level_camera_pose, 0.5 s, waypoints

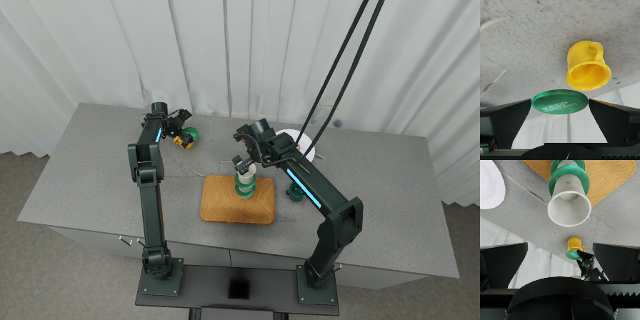R 36 841 499, -28 88 39, -80 2 -60, 85. L -240 1039 728, 40 84 35, -68 2 73, 83. Camera 1169, 0 87 50, 100 0 0
R509710375472588539420502440085 L440760432540584535432502573083

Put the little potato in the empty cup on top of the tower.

R522721387477589539414501448071 L454747417543583535436501577077
